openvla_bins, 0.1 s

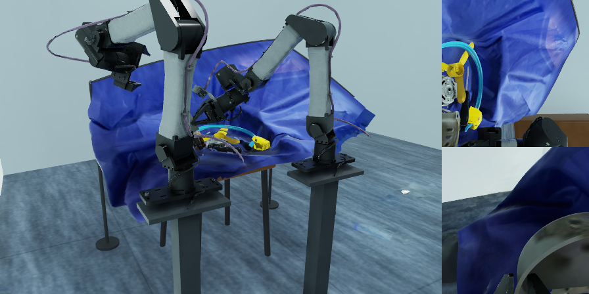R -85 -82 1195, -84 53 -11, -28 -24 93, 7. L -244 -242 1139, 43 -2 90, 32 -93 -18, 89. Camera 421, 0 -95 -30

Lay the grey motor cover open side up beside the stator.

128 134 127 132 132 115 0 125 126 126 128 127 129 255
